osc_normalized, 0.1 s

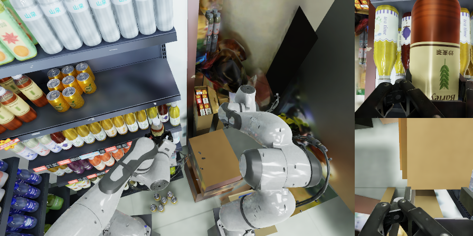R 504 -354 -300, 1 -1 -100, -20 98 -1, 75. L 419 91 -130, 92 4 -39, -4 100 0, 62. Camera -86 8 740, 55 -2 -84, -8 -100 -3

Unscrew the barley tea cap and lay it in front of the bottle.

[0.061, 0.006, -0.004, 0.000, 0.000, 0.000, -0.69, 0.009, -0.058, -0.053, 0.000, 0.002, -0.009, 0.49]
